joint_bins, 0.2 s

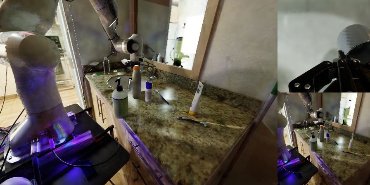R joints 18 29 -9 -112 7 135 33, 585 101 3, -10 0 -100, 48 87 -5, 5. Camera -18 -507 327, 66 61 -44, 68 -73 2

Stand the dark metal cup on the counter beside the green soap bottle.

128 128 128 128 128 128 128 0
